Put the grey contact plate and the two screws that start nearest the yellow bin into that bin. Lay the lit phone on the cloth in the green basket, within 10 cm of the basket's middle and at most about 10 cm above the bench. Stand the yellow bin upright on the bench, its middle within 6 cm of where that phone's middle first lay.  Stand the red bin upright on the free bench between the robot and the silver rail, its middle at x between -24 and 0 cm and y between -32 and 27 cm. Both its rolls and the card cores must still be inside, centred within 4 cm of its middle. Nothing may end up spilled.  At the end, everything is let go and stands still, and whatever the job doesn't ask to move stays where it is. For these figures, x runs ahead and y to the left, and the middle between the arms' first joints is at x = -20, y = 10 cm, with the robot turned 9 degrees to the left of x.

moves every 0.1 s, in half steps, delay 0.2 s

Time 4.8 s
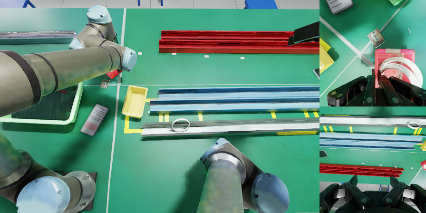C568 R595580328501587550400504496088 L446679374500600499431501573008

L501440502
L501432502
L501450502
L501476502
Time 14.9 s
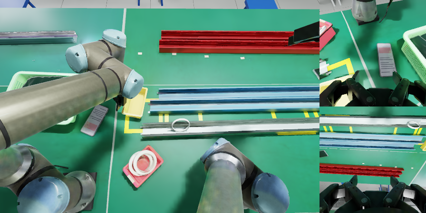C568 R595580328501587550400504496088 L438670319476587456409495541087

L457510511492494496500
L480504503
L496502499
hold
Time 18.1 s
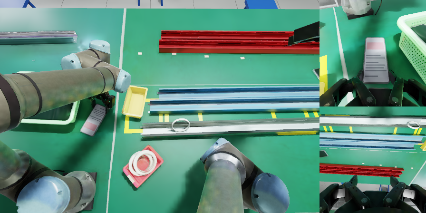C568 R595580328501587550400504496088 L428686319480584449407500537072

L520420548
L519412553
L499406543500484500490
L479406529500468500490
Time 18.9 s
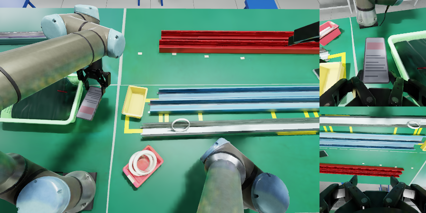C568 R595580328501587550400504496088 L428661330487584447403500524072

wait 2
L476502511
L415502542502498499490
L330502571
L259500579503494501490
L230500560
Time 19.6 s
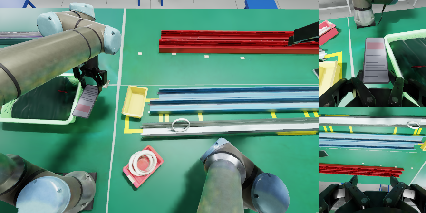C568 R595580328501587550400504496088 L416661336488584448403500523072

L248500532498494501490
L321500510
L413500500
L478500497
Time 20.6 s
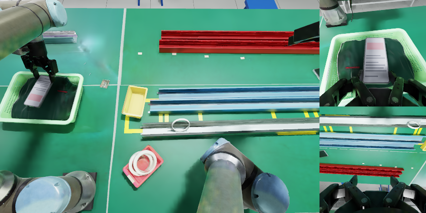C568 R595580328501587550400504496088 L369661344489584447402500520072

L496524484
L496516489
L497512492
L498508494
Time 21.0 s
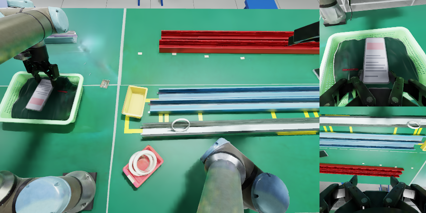C568 R595580328501587550400504496088 L368666341489584447402500520072

L499506496
L499502496500500500515
L497500499500500500515
L498500501500500500515
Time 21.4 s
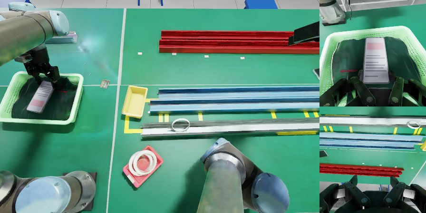C568 R595580328501587550400504496088 L368668340489584447402500520072

L499500503500500500513
L501488502
L501474502
L501446502500516500500
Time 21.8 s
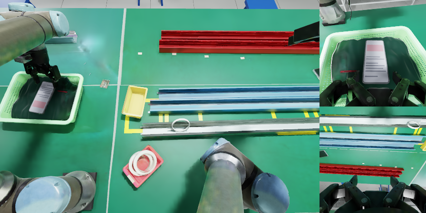C568 R595580328501587550400504496088 L368667340489584446402500520087

L502424506503532501500
L512402515503546501460
L521394522502546499460
L535396532500528500460
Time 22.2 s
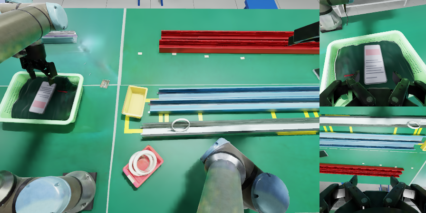C568 R595580328501587550400504496088 L368656341481584449406500535087

L543402537500512500460
L556410548500500500468
L562416552500500500478
L543450536500500500488
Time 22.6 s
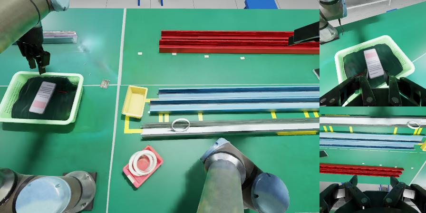C568 R595580328501587550400504496088 L376638347474584452412500547036

L519480517
hold
hold
hold
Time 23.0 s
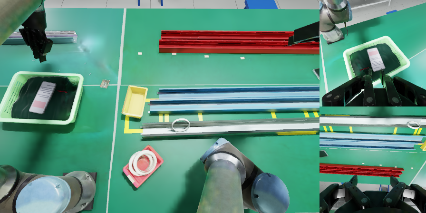C568 R595580328501587550400504496088 L381631351474584452412500547024

L503506503
L509522512506500498500
L517544524511498494500
L528568535516498492500
L537584542522498490500
L543598548526500489500
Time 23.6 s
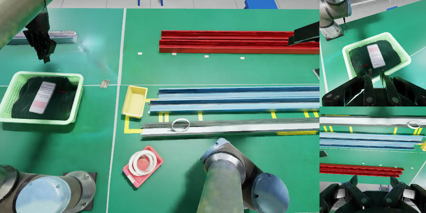C568 R595580328501587550400504496088 L383638355477587456411500546024

L548602551527500486500
L550602550529500485500
L551600545529500485500
L550594539529500485500
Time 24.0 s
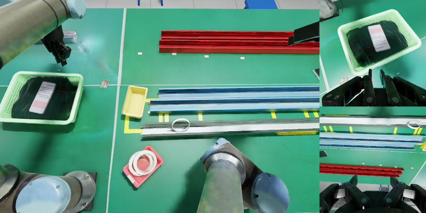C568 R595580328501587550400504496088 L391656364485595472411499546024

L549584535528500483500
L546574528526502484500
L542560521523502487500
L535546513519502489500
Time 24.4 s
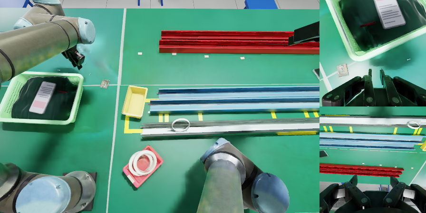C568 R595580328501587550400504496088 L400671371494599490411500546024

L527532509514502493500
L517520505509502495500
L509510501
L502504499
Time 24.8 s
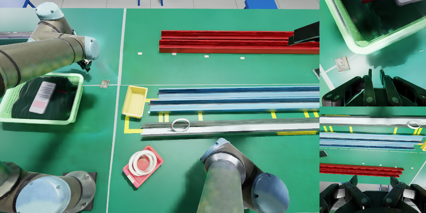C568 R595580328501587550400504496088 L405678373499600500412500547024

hold
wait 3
L501516497
L499546492
L500560487
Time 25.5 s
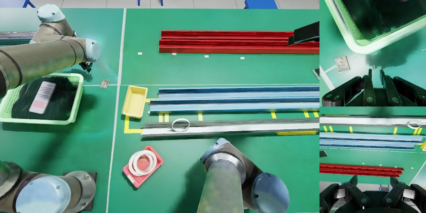C568 R595580328501587550400504496088 L405679373500600500412500547024

L499540492
L501512497
hold
hold
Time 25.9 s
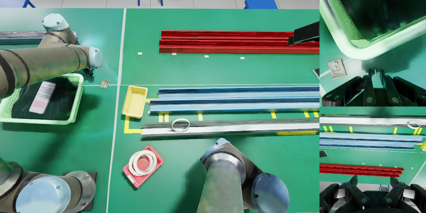C568 R595580328501587550400504496088 L405686372500600500412500547024

hold
L500502500
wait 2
L500502500
hold
L500504500
L499504498
L499504498
hold
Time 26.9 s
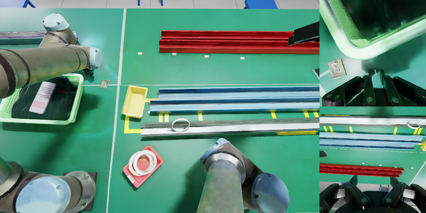C568 R595580328501587550400504496088 L405686372500600500412500547024

L500504500
L500504500
L500504500
hold
L500502500
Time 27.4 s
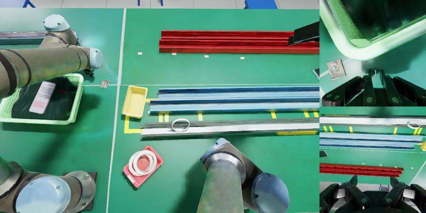C568 R595580328501587550400504496088 L405687372500600500412500547024

L499502498
L500504500
L499504498
L500500500
hold
L500498500
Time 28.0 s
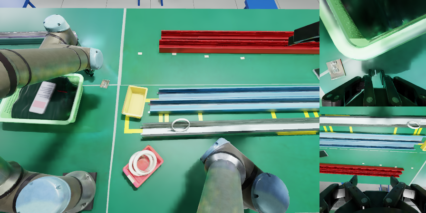C568 R595580328501587550400504496088 L405687372500600500412500547024

hold
hold
hold
hold
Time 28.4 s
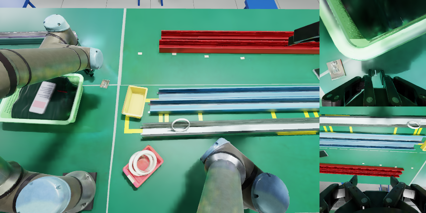C568 R595580328501587550400504496088 L405687372500600500412500547024

L500502500500500500475
L499506498500500500475
L499506498500500500475
L500500494500500500490
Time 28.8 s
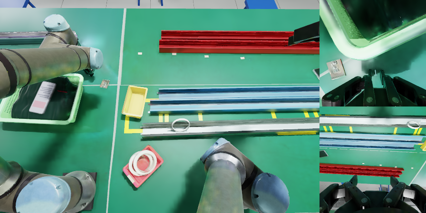C568 R595580328501587550400504496088 L405687372500600500412500547009

L499502498
L500500500
L500500500
L500500500500500500514
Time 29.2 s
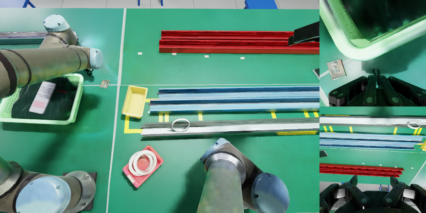C568 R595580328501587550400504496088 L405687372500600500412500547004

hold
hold
L499500498500500500491
L499500498500500500486
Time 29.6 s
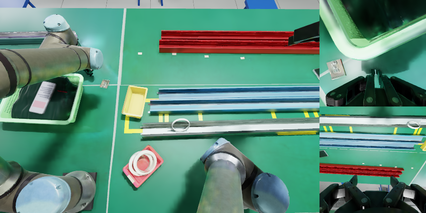C568 R595580328501587550400504496088 L405687372500600500412500547017

L499500498500500500486
hold
hold
hold
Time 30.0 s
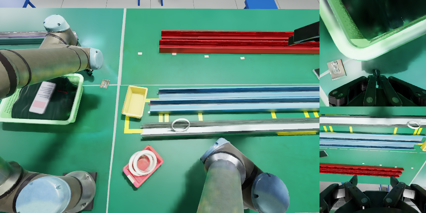C568 R595580328501587550400504496088 L405687372500600500412500547004

L500490500
L500480500500500500490
L502456499500516500496
L504436501500532500496
L521424488500544500496
L534422477502544499496
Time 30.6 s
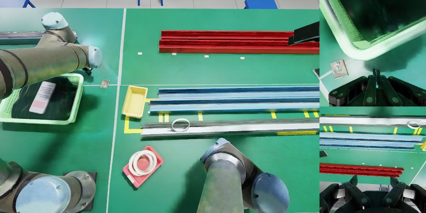C568 R595580328501587550400504496088 L405681371500600499416500554004

L529450479502528499496
L512476491500514500496
hold
hold
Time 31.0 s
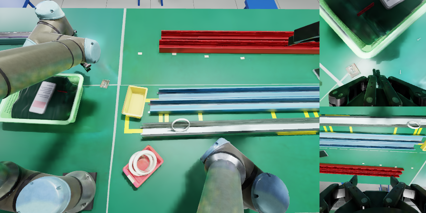C568 R595580328501587550400504496088 L409672368500600500428500569004

hold
hold
L521498494502502499496
L571494474502510499496
L638488439500520500496
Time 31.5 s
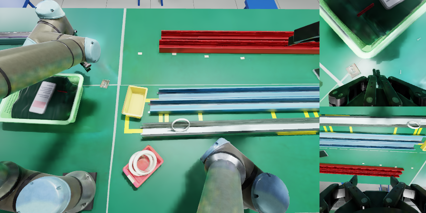C568 R595580328501587550400504496088 L410672368500600499429500570004

L692482402500530500496
L715484366500534500496
L708488341502538499496
L681492330502538499496
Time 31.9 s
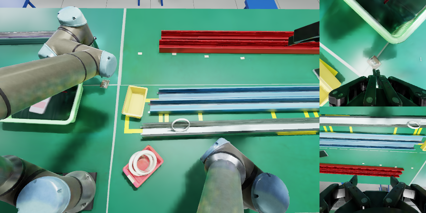C568 R595580328501587550400504496088 L440670353500600499441500580004

L641496338502534499496
L599500364500526500496
L557500411500518500496
L524500459500508500496
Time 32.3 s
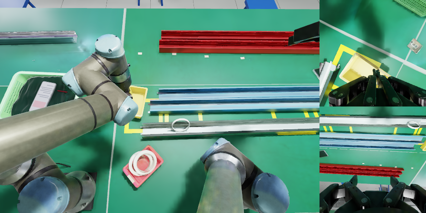C568 R595580328501587550400504496088 L468669324500600500459500591004

L504500488
hold
hold
hold
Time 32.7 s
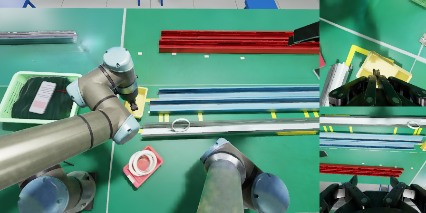C568 R595580328501587550400504496088 L471669319500600500462500593004

hold
L500510500
L502524499
L502534499
L499536498
L499534498
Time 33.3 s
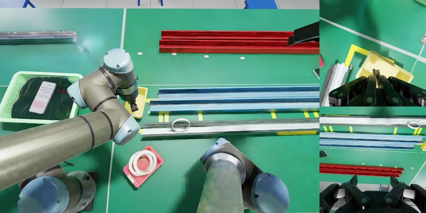C568 R595580328501587550400504496088 L471672319500600500462500593004

L499536498
L500530500
L500526500
L500520500
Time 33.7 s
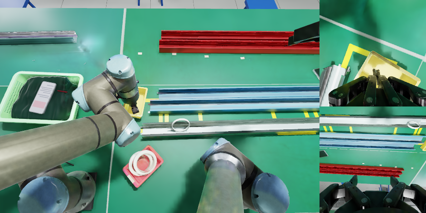C568 R595580328501587550400504496088 L471678319500600500462500593004

L499514498500500500514
L499508498500500500511
L499504498500500500511
hold
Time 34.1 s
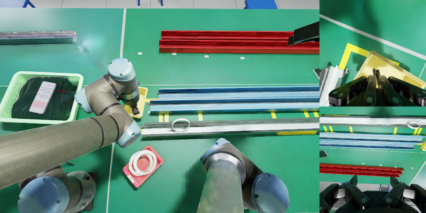C568 R595580328501587550400504496088 L471680318500600500462500593013

L498494501
L500486500
L500468500
L501454502
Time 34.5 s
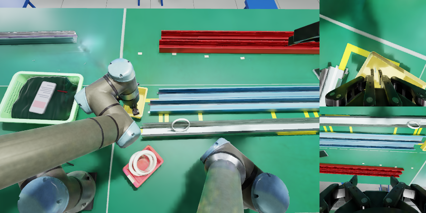C568 R595580328501587550400504496088 L471680318500600500462500593014

L496440506500484500510
L491436510500468500510
L491458510500472500510
L496480506500488500500
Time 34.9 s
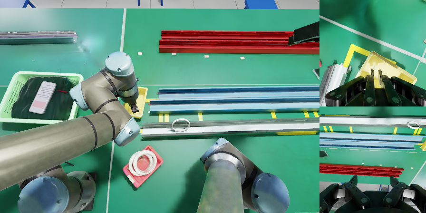C568 R595580328501587550400504496088 L470671319500600500455500589023

hold
hold
hold
hold
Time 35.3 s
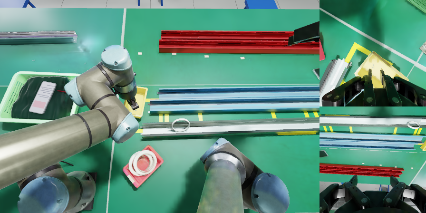C568 R595580328501587550400504496088 L470668320500600500450500587025

L497500514
L484498549500496500500
L460498602500490500500
L429500649500486500500
L391506687500484500500
L349514704500482500500
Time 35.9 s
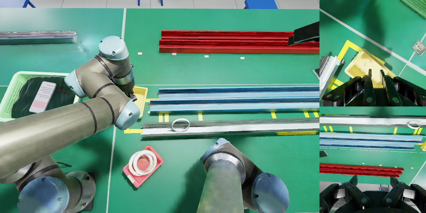C568 R595580328501587550400504496088 L464668335500600500446500584025

L305526707500480500500
L274536687500480500500
L260544658500482500500
L271544620500484500500
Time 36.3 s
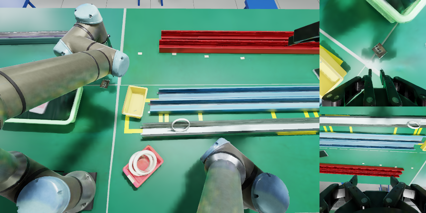C568 R595580328501587550400504496088 L432671371500600500436500577025

L306540581498488501500
L372526547498492501500
L443514519
L486504503
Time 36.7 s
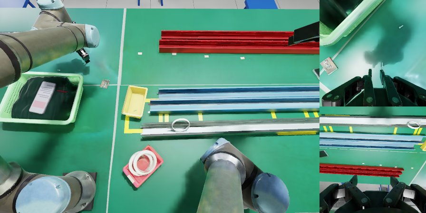C568 R595580328501587550400504496088 L396678389500600500430500571025

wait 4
L503512501
L503524503
L506534504
L504526501
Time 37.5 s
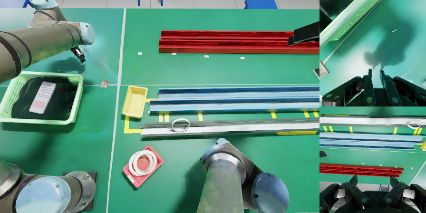C568 R595580328501587550400504496088 L395680389500600500430500571025

L504522501
L502522499
L502522499
L502520499
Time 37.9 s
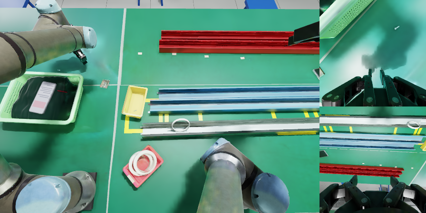C568 R595580328501587550400504496088 L395684390500600500430500571025

L500514500
L500512500
L500506500500500500475
L500506500500500500475
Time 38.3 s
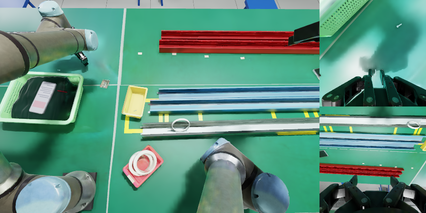C568 R595580328501587550400504496088 L395687390500600500430500571025

L500504500500500500475
L499504498500500500490
hold
hold
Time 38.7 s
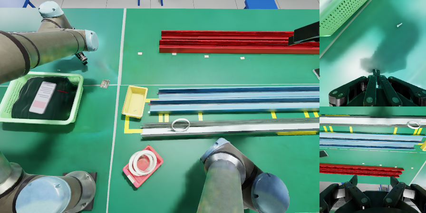C568 R595580328501587550400504496088 L395687390500600500430500571003

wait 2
L499488498
L499476498
L500442500
L501418502
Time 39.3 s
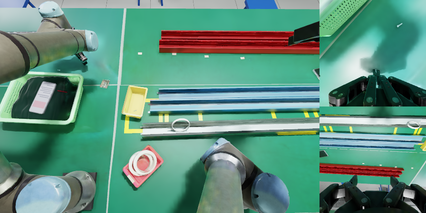C568 R595580328501587550400504496088 L395686389500600500430500571003

L501436502
L501470502
hold
hold
